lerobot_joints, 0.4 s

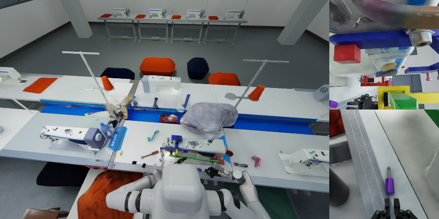R joints -51 48 25 -113 17 0 60, 228 -278 54, 32 70 -64, 91 -41 0, 7. L joints -4 41 58 -123 -113 -6 -1, 291 -90 182, 51 -86 -2, 0 -2 100, 10. Camera -42 72 1210, 64 0 -77, -1 -100 -1
{"right_j1.pos": -51.5, "right_j2.pos": 47.5, "right_j3.pos": 24.8, "right_j4.pos": -112.7, "right_j5.pos": 17.0, "right_j6.pos": 0.1, "right_j7.pos": 59.6, "right_grip.pos": 10, "left_j1.pos": -4.1, "left_j2.pos": 41.3, "left_j3.pos": 58.4, "left_j4.pos": -123.1, "left_j5.pos": -113.2, "left_j6.pos": -5.6, "left_j7.pos": -1.1, "left_grip.pos": 14}

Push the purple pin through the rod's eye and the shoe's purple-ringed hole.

{"right_j1.pos": -49.3, "right_j2.pos": 47.6, "right_j3.pos": 21.3, "right_j4.pos": -112.2, "right_j5.pos": 15.8, "right_j6.pos": 0.5, "right_j7.pos": 57.7, "right_grip.pos": 50, "left_j1.pos": -4.1, "left_j2.pos": 41.3, "left_j3.pos": 58.4, "left_j4.pos": -123.1, "left_j5.pos": -113.2, "left_j6.pos": -5.6, "left_j7.pos": -1.1, "left_grip.pos": 0}
